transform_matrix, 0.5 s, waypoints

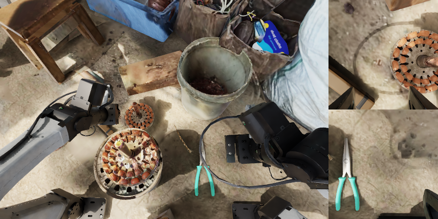R 186 -211 206, 33 1 -94, 8 -100 2, 98. L 314 216 113, 46 -7 -88, -1 -100 7, 54. Camera 52 0 723, 42 3 -91, 4 -100 -2
right matrix: 0.942 0.079 0.327 0.186 0.080 -0.997 0.012 -0.211 0.327 0.015 -0.945 0.206; gripper: 0.098
left matrix: 0.886 -0.011 0.464 0.314 0.024 -0.997 -0.069 0.216 0.464 0.073 -0.883 0.113; gripper: 0.054

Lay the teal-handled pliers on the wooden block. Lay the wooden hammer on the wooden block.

right matrix: 0.944 0.030 0.329 0.153 0.035 -0.999 -0.008 -0.177 0.329 0.019 -0.944 0.163
left matrix: 0.876 0.238 0.420 0.324 0.215 -0.971 0.103 0.260 0.432 0.000 -0.902 0.095; gripper: 0.055
